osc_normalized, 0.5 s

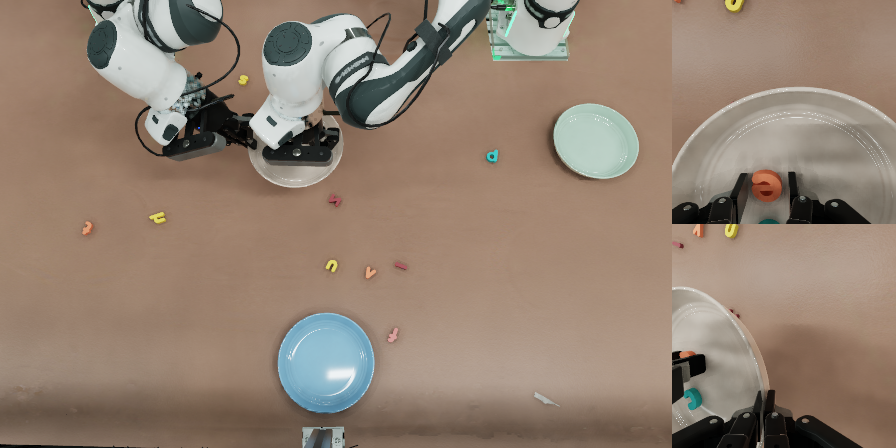R 408 -157 159, 1 46 -89, -1 -89 -46, 5. L 426 -40 148, 1 0 -100, -1 -100 0, 37. Camera 870 36 1042, -31 -1 -95, -2 100 -1

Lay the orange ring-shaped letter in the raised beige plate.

[0.000, -0.001, -0.001, 0.000, 0.001, -0.001, 1.00, -0.002, 0.000, 0.125, 0.000, 0.000, 0.000, 0.16]
